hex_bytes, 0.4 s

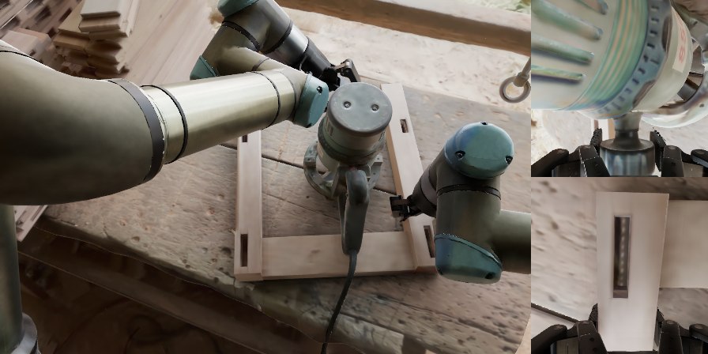R 243 738 349, 1 98 19, -100 2 -3, 51. L 115 636 545, 62 77 -13, -77 63 7, 52. Camera 768, -7 85 52, 100 8 0

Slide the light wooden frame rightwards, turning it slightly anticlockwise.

7E479480A80C7FF7EBE127DB7BC8308207F8810D93
